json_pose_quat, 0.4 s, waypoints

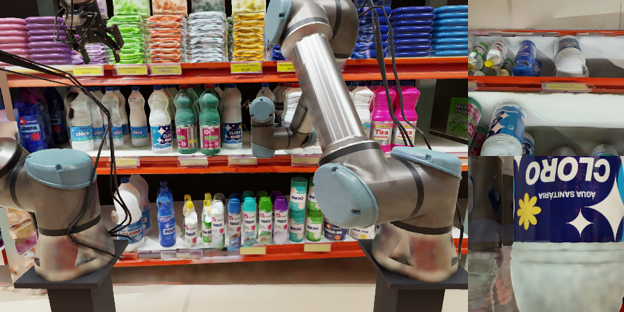R 674 -97 169, 99 -10 -3, 10 99 1, 78. L 374 409 329, 50 -1 -87, -1 100 -2, 87. Camera -566 -7 270, 97 3 -24, 3 -100 -2
{"right": {"position": [0.674, -0.097, 0.169], "rotation": [0.694, 0.039, 0.718, -0.033], "gripper": 0.078}, "left": {"position": [0.374, 0.409, 0.329], "rotation": [0.257, -0.006, 0.966, -0.008], "gripper": 0.087}}

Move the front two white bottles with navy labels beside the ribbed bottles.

{"right": {"position": [0.590, -0.067, 0.170], "rotation": [0.705, -0.032, 0.707, 0.028]}}
